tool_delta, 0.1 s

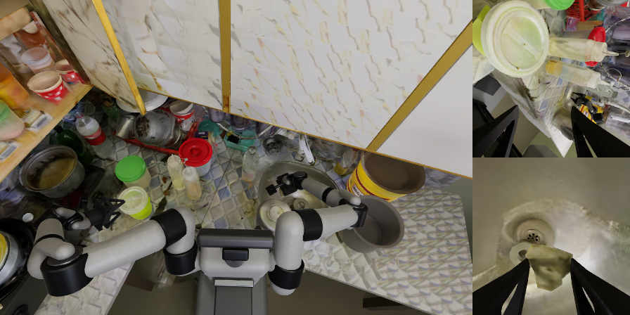R 274 1179 547, 1 100 4, -40 -3 92, 47. L -432 919 347, 48 66 58, 42 -75 52, 59. Camera 1167, 2 84 54, 100 -2 0

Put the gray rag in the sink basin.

R491498537498500500493 L500500500500500500501
